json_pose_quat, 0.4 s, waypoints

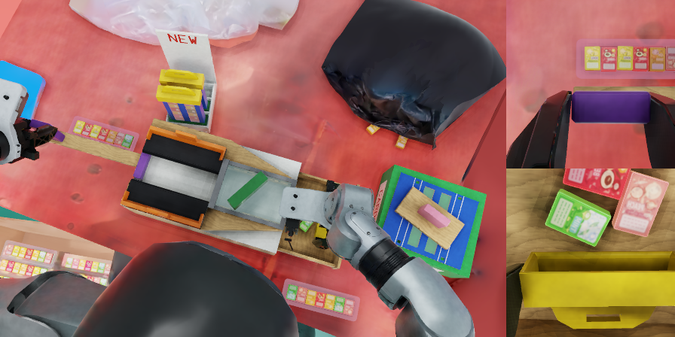R 257 -69 39, -3 8 -100, 97 23 -1, 74. L 162 419 130, 56 9 -83, 18 -98 1, 34. Camera 115 -1 788, 22 11 -97, 46 -89 0
{"right": {"position": [0.257, -0.069, 0.039], "rotation": [0.035, -0.619, -0.784, -0.021], "gripper": 0.074}, "left": {"position": [0.162, 0.419, 0.130], "rotation": [0.023, -0.952, -0.086, -0.294], "gripper": 0.034}}

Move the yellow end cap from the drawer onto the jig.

{"right": {"rotation": [0.035, -0.619, -0.784, -0.020], "gripper": 0.065}, "left": {"position": [0.160, 0.443, 0.134], "rotation": [0.029, -0.950, -0.086, -0.299], "gripper": 0.024}}
